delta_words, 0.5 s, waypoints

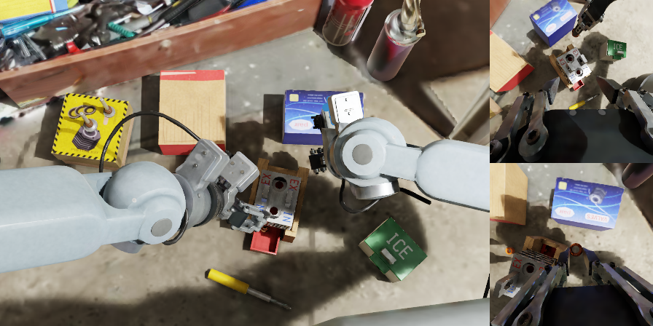R 144 1061 289, -7 97 23, 98 2 20, 25. L 13 977 196, 45 88 18, 69 -21 -69, 71. Camera 1177, 0 97 26, 100 0 0

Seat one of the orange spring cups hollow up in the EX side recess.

R left 48 up 34 near 11 tipnear 3 cw 14 tipright 1 close 25 L left 18 up 1 away 7 tipaway 7 cw 12 tipright 9 close 1
